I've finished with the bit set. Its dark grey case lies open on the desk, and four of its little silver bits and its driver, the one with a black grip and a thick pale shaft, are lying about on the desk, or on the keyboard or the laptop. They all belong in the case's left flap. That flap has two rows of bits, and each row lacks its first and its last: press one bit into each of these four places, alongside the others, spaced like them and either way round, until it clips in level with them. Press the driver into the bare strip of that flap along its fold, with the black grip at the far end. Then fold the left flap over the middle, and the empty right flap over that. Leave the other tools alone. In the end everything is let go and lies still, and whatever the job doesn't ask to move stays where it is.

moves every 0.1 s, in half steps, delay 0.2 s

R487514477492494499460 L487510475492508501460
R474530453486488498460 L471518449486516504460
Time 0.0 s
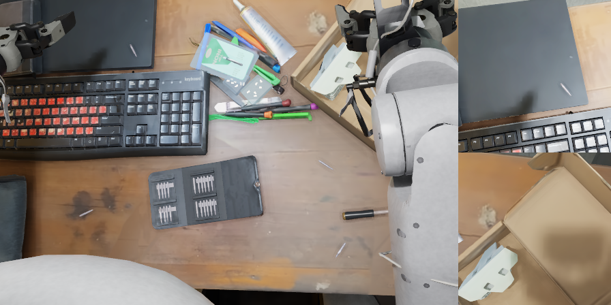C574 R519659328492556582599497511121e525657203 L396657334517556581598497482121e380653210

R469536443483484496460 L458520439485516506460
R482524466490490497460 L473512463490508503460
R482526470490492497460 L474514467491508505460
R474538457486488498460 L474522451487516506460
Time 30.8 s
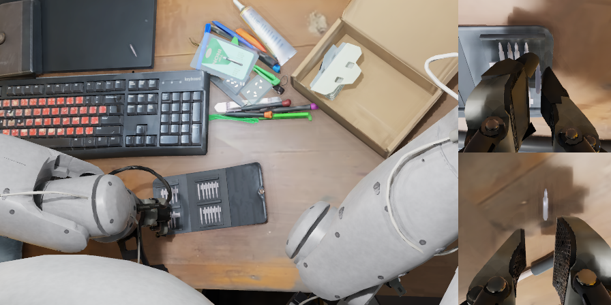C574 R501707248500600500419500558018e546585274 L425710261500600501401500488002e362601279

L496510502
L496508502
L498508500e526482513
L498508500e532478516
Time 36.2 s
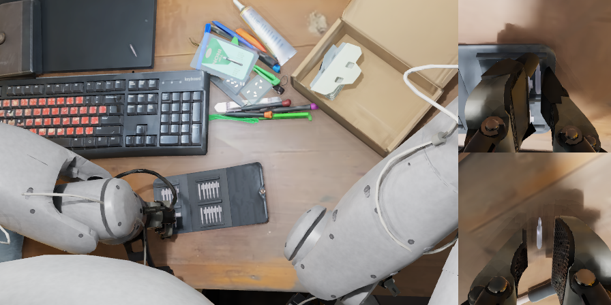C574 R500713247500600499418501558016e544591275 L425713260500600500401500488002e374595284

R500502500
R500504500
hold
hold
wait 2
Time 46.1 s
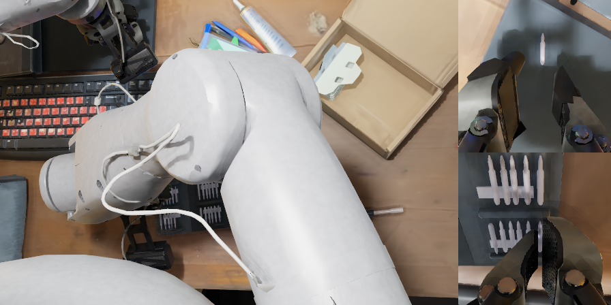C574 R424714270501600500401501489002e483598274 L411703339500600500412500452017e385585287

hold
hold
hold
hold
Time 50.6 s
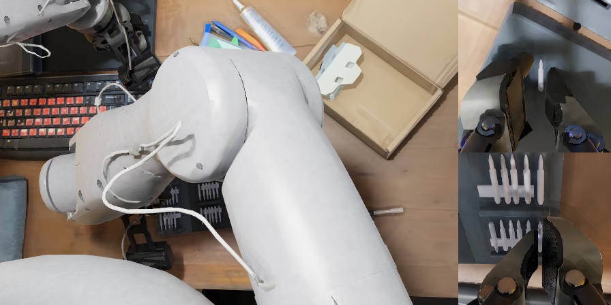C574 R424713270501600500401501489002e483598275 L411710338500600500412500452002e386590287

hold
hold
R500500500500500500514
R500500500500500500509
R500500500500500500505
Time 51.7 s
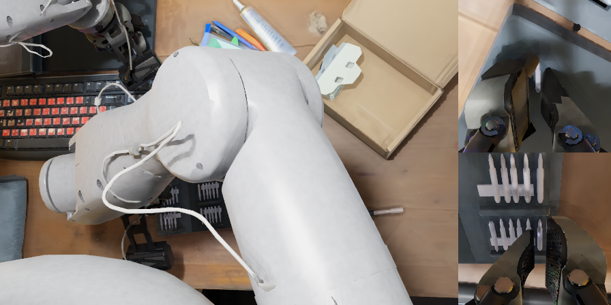C574 R424713270501600500401501489007e483597275 L411710338499600500412499452002e387591287

R500494500 L500494502
R500482500 L500494500
R498470500 L500494498
R524464499500510498519 L500494500
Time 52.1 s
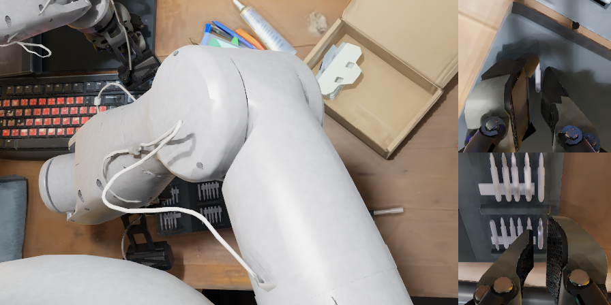C574 R424712270501600500401501489008e485596275 L411709338499600500412499452002e386590287

R550462496502520498519 L500494502
R566462494500524496511 L500494500
R542474495500516498500
R542482499502516500500 L505484477500502500498
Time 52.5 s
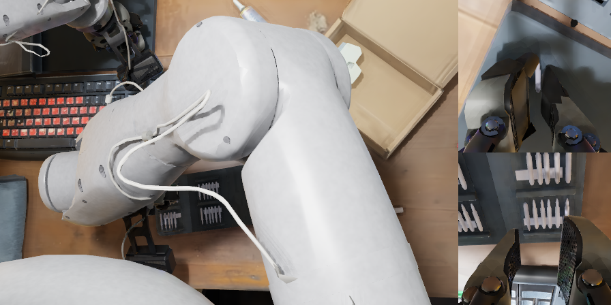C574 R433705269503600500400503501027e491592278 L411709338499600500412499452002e386588287

R558484493500520498500e533462508 L513472456500504500498
R574484493500524496500e539458509 L519464445498506498498
R555488501501516496500 L516474464
R554492497500516496500 L515482460498504498499
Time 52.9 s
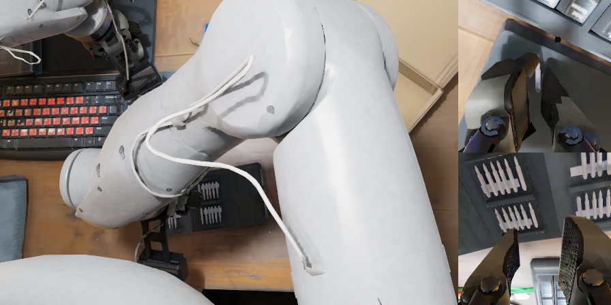C574 R443701267504600500401504515027e498587280 L413705331499600500411499455002e383583287

R562492496502520498500 L516484448500506500499
R574494495501524496500 L520482435498506500499
R554494495500516496500 L515486456
R554496495500516496500 L515490458500504498498
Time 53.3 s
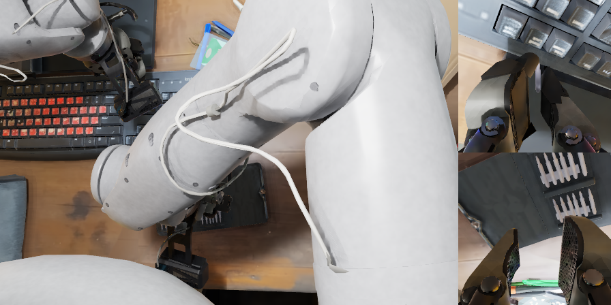C574 R455700267507600500404507529027e506582281 L415702321499600500409499458002e379577286

R564496494500522498500 L516492448500506500499
R576498493500524496500 L522492433498508498499
R552498496500516496500 L515492456
R550500496498518496500 L516496454498504500498
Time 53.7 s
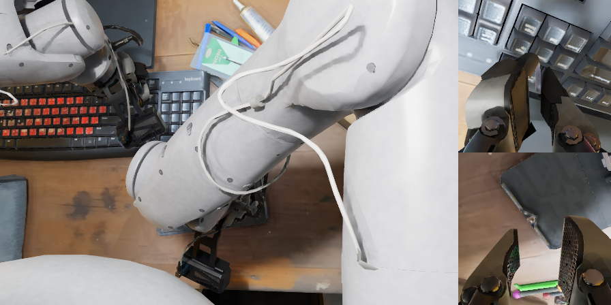C574 R468699266509600499410509542027e515580281 L418700311499600500408499462002e377574286

R562500494500524496500 L521496441500506500499e506490499
R574502495500526496500 L523498427498508500499
R567502492498528496500 L519500429498508500498
R564502494498530496500 L522500431498508500499
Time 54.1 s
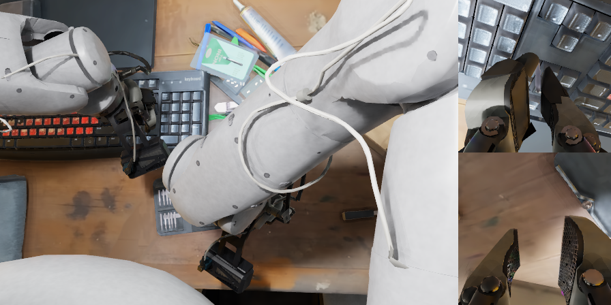C574 R479699264511599497417511555027e524578280 L422700299499600501406499465002e377573286

R554502495500526496500e555506487 L522502433498508500499
R554504495499528494500e557510485 L522504433498508498499
R553508489496534497500 L521506429498510498499
R539506493496524499500 L516506448498508500499
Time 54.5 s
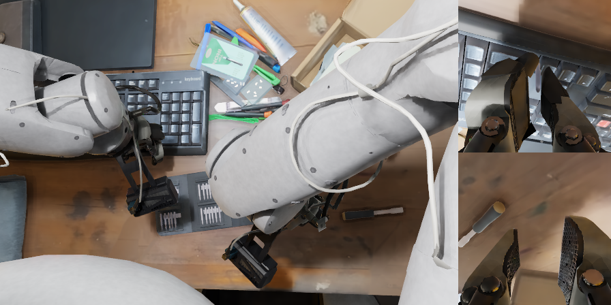C574 R491700264514599494430514570027e534578278 L426700286499600501405499470002e378573286

R540506495498526496500 L516508450498508500499
R544508495498536496500 L519510445500508500499
R532506496498524496500 L515508456498506500498
R526506499498524496500 L511508462498508500499e504522501
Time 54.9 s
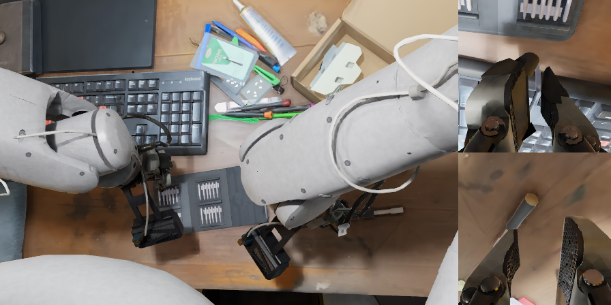C574 R501702262514598488449518584027e542579275 L429702274499600501403499476002e381577287

R526506499498530496500 L512510464500508500499e504524501
R524506501498522498500 L509508463496506499499
R520506500498520498500 L509508473498506498499
R518508498498524498500 L509510477500506500499
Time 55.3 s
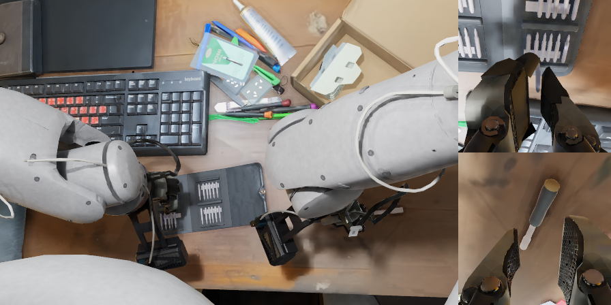C574 R505703262514598484462520590027e547580273 L430703268499600500402499480002e383580287

R518508500498522496500e525514487 L507510475498506500499
R512506499498516498500 L506508481498506500498
R506504499498514500500 L504508487
R506504499498516500500 L502508488500504500499
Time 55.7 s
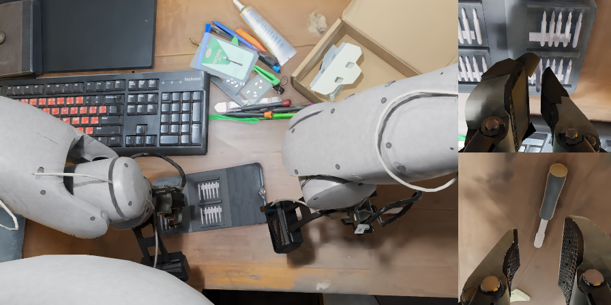C574 R508704261513597480476522594027e550582271 L432705265500600500401500484002e385583287

R508504501498516498500 L502508488500504500499
R508506499498516498500 L502508488498506500499
R508506501498516498500 L504508487
R504504500498510500500 L501506494
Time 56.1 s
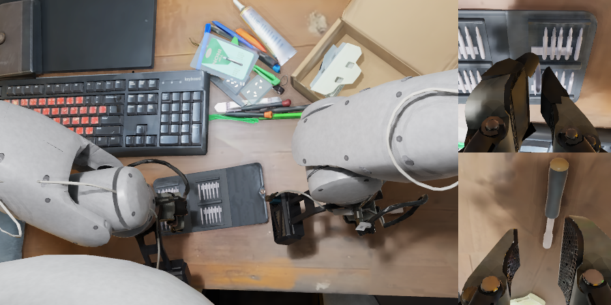C574 R510704261512597478487524596027e553583269 L433706262500600500401500487002e386584288

L500504498
hold
hold
hold
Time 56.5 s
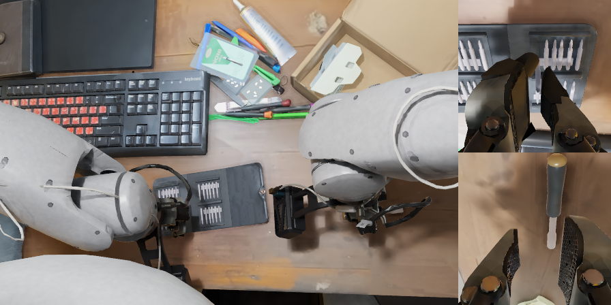C574 R510705261511597476491525596027e554583269 L433707261500600500401500487002e387585288

L500508502
L500512500
L500510500
L500510500
L500514500
L500512500
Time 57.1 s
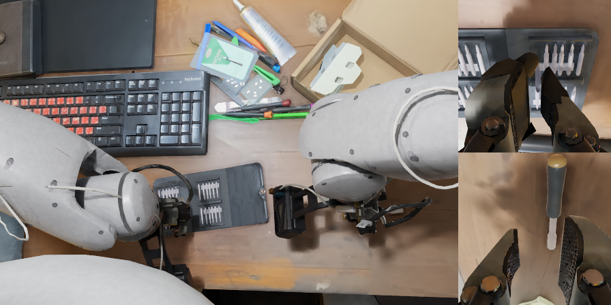C574 R510705261510597476491525596027e554583269 L433709261500600500401500487002e387586288

L500510500
L500512500
L500510500
L500508500
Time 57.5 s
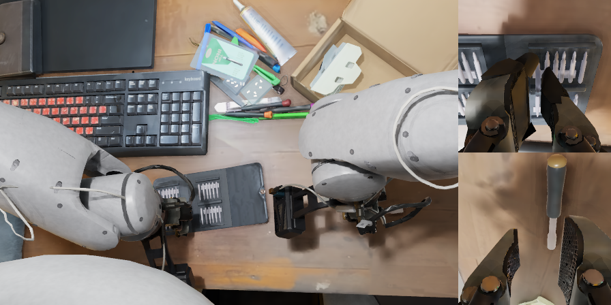C574 R510705261510597476491525596027e554583269 L433711261500600500401500487002e388588287

L500508498
L500508498
L500506498
L500504500
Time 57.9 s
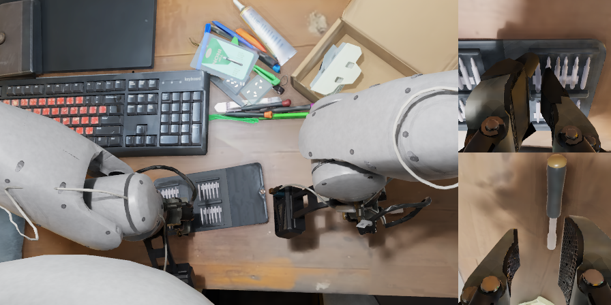C574 R510705261510597476491525596027e554583269 L433713261500600500401500487002e388589287

L500504500
L500504500
L500500500
hold
L500498500
hold
R500508500504500501500
R500516502507502505500
R500518496505502507500
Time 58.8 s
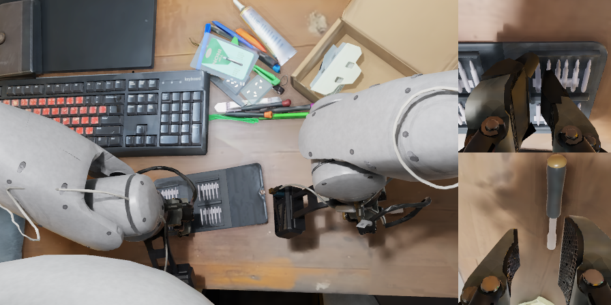C574 R510706262510597478491523597027e554584269 L433713261500600500401500487002e388590287

R501518496507502505500
R501518494507502505500
R499516492505500505500
R501510494
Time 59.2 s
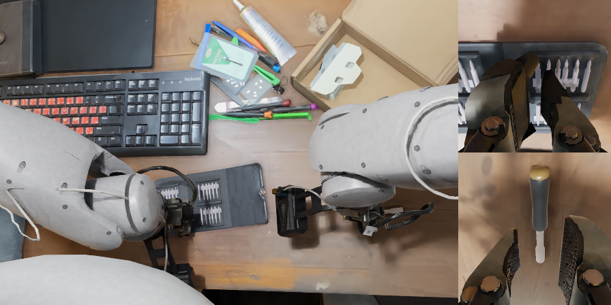C574 R510709263505599484491517598027e556585267 L433713261500600500401500487002e388590287

R501510494502502504500
R501512496505502505500
R503512494
R501510494
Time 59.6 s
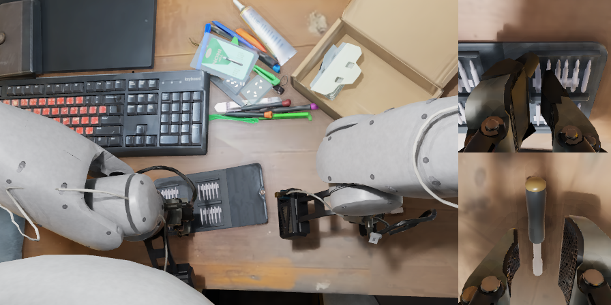C574 R509712262501599487491513599027e557587266 L433713261500600500401500487002e388589287

R502510498
R500508498
R500504498
hold
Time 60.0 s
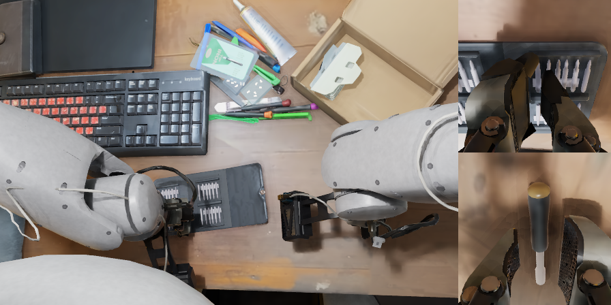C574 R510713262501599487492513599027e558588266 L433713261500600500401500487002e388589287

hold
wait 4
R500500498502500500474
R500500498502500500474
R499500494498498500486
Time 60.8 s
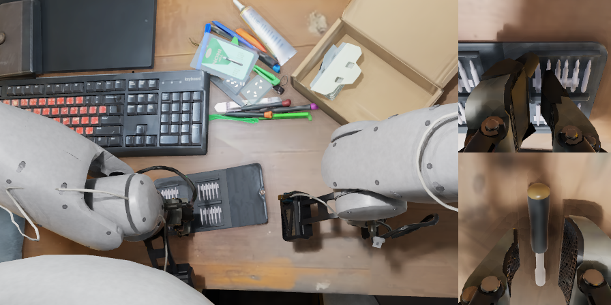C574 R510714262501599488492512599015e558588266 L433713261500600500401500487002e388589287

R502500498500498500492
R500500502500500500492
R500500500500500500492
hold
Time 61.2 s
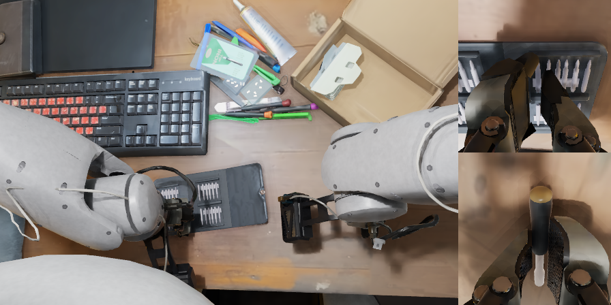C574 R510714262501599487491513599009e558588266 L433713261500600500401500487002e388589287

hold
L500500500500500500514
L500500500500500500508
hold
hold
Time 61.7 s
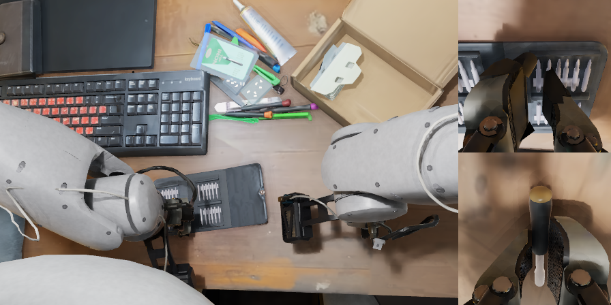C574 R510714262501599487491513599009e558588266 L433713261500600500401500487010e388589287

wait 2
R500496500
R500492500
R500490500 L498498500
R502490498 L498494500
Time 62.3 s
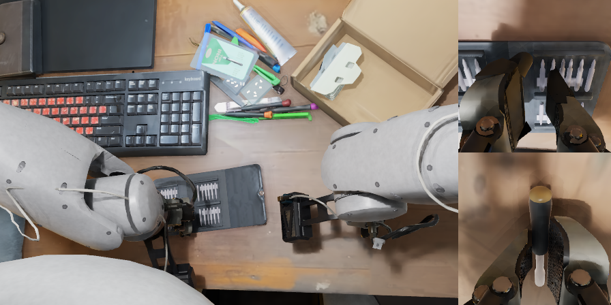C574 R509713262501599488491512599009e558588266 L433713261500600500401500487009e388589287

R480476500500512500492 L500486500
R456460501502522500492 L502480502
R440452507504524501492 L504476503
R434462506502524502492 L487460506502490500523
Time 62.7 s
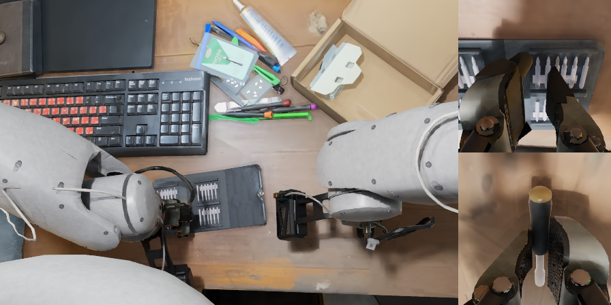C574 R506708262501599488500512599009e557587266 L432711261499600499401499487009e387587287

R430474507502522502492 L471444508502480500523
R430478505500520502492e480526515 L465438508502476498514
R452486500500512502492e489522507 L479458509502484498500
R450492502500516502492 L467470510500484498500
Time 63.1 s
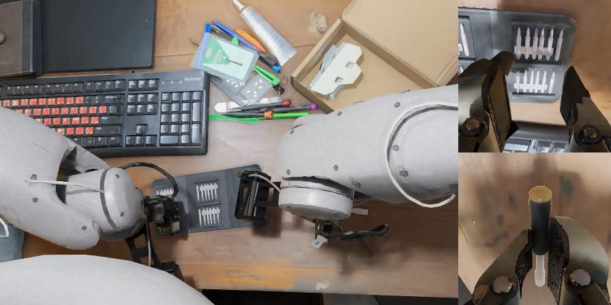C574 R493702264499599490517510598009e554588269 L427701262499600500403499476031e380581286

R442492501500522500492 L449470512500478498500e425474477
R428490505502520500492 L437466512502476500500e413470469
R450494500500512500492 L459476509502484500500
R446496501500514500492e471530512 L457484509500482500500
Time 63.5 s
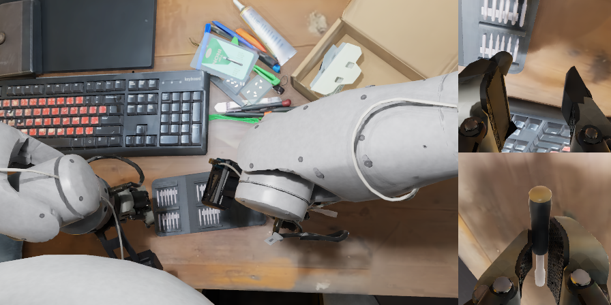C574 R481700265497600492531509595009e548593272 L416695264499600499408499461031e366574282

R436498504502524500492 L443486511500476500500
R422498502500524502492 L435484512502474500500
R424500501500526500492 L437488512502472498500
R422502504502528500492 L437492514502468498500
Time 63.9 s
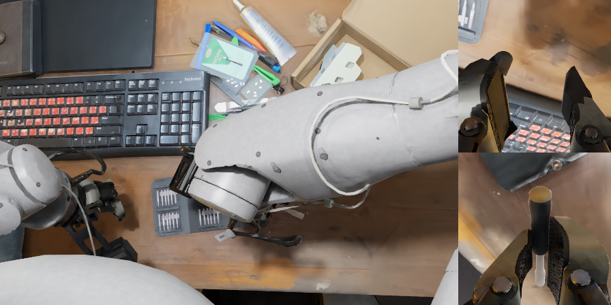C574 R470699266497600493545507589009e541598275 L406692265499600499414499449031e355570276

R437502500500520500492 L449494512502474500500
R439504500500524500492 L451496510502472500500e445500448
R434506504500534500492e453552498 L445498511502466500500e438504439
R430510501500536500492e453556494 L443502511500462500500
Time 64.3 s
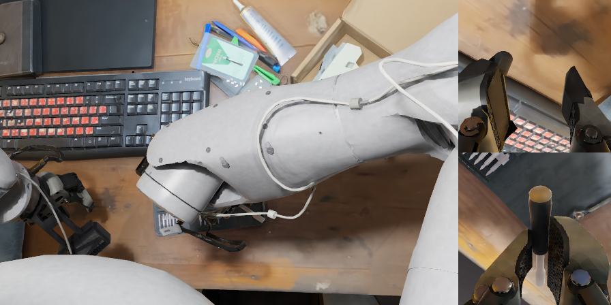C574 R457700268497600496562505579009e531605277 L394691267500600499426499432031e342568266

R435512498500538500492 L447504515500460500500
R443512497500536500492 L453506514502460500500
R449512496500536500492 L459506513502460502500
R474506503504520498492e425414530 L477504509502476502500
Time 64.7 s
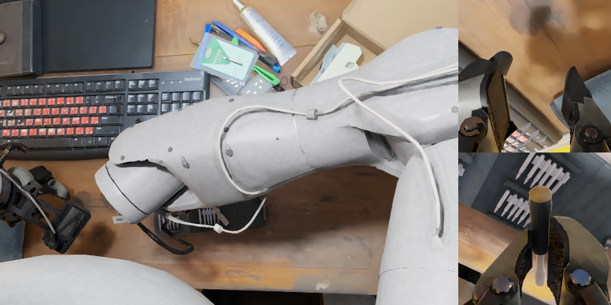C574 R445702268496600497581505559009e521610277 L383692268500600499448499414031e333569256

R480508515507526493492e418414522 L481504510502478500500e483512474
R478510519507530493492e427442511 L477506509502472500500
R481506512505522495492 L481506508502476500500
R485506506504518498492 L487506506500478500500
